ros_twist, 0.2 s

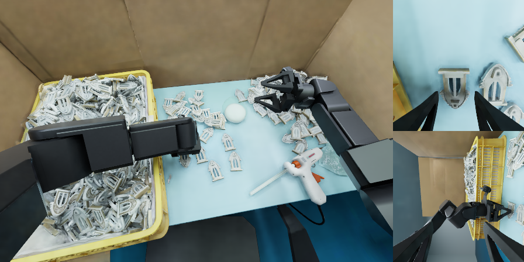R 580 -167 243, 8 100 -1, 0 -1 -100, 66. L 474 70 36, 0 4 -100, 15 -99 -4, 48. Base. Camera 218 25 635, 50 0 -86, 0 -100 -1

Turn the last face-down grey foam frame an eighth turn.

right_twist: {linear: {x: 0.000, y: 0.000, z: 0.000}, angular: {x: 0.00, y: 0.00, z: 0.00}}
right_gripper: {position: 0.066}
left_twist: {linear: {x: 0.066, y: -0.050, z: 0.102}, angular: {x: -0.08, y: 0.01, z: -0.58}}
left_gripper: {position: 0.049}
cmd_vel: {linear: {x: 0.000, y: 0.000}, angular: {z: 0.00}}
